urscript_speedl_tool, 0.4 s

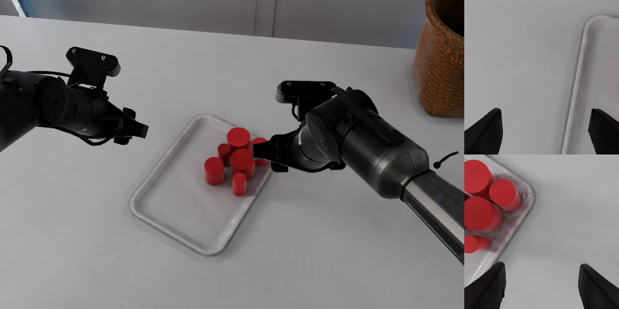R 110 581 358, -3 93 37, 100 2 4, 58. L -193 579 424, 16 87 47, 95 0 -32, 66. Camera 730, 0 85 53, 100 0 0

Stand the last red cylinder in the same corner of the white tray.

speedl(in_tool([0.000, -0.001, -0.001, 0.00, 0.00, 0.00]), a=5) # right
rq_move(106) # right
speedl(in_tool([0.000, 0.000, 0.000, 0.00, 0.00, 0.00]), a=5) # left
rq_move(85) # left
